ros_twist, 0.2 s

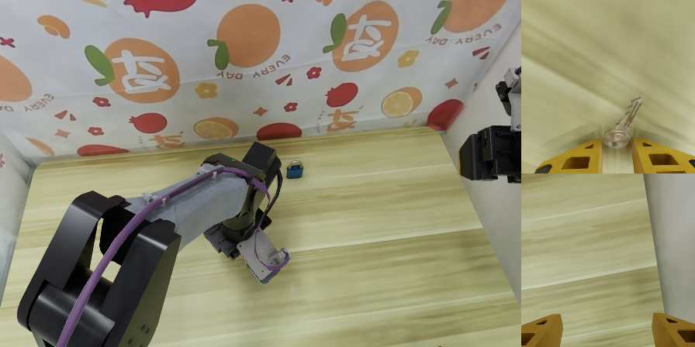R 265 -319 248, 41 -6 -91, -15 -99 0, 54. L 282 47 12, 2 2 -100, -59 81 0, 15. Camera 1 39 695, 54 -6 -84, -11 -99 0

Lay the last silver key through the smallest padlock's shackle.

right_twist: {linear: {x: 0.000, y: 0.000, z: 0.000}, angular: {x: 0.00, y: 0.00, z: 0.00}}
right_gripper: {position: 0.055}
left_twist: {linear: {x: 0.002, y: -0.011, z: 0.081}, angular: {x: -0.01, y: 0.04, z: 0.29}}
left_gripper: {position: 0.011}
